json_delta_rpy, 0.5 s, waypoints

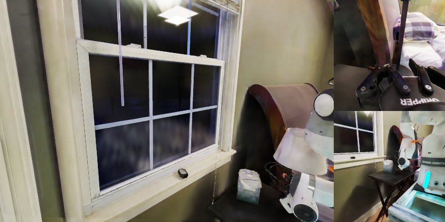R 329 -536 92, 18 -95 -24, -98 -18 0, 50. Camera 224 542 680, 74 -65 -20, -66 -75 1

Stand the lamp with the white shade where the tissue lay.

{"arm": {"position": {"x": 7.2, "y": -11.5, "z": -13.2}, "rotation": {"roll": 0.8, "pitch": -0.1, "yaw": 0.6}, "grip": 0.52}}
